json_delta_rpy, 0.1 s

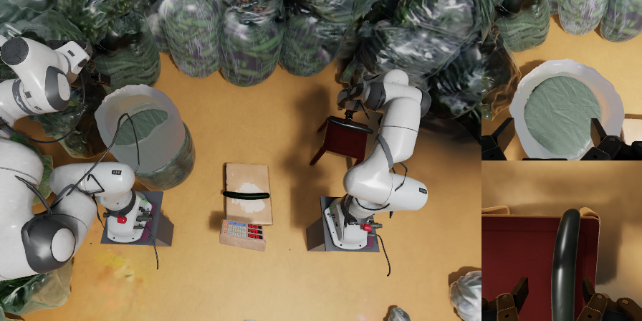R 637 -640 336, 2 -3 -100, 97 -25 3, 67. L 354 532 907, 50 -1 -87, 1 -100 2, 88. Camera -299 -1 1665, 43 0 -90, 3 -100 2

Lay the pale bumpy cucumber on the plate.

{"right": {"position": {"x": -1.1, "y": -8.0, "z": 2.1}, "grip": 0.75}}
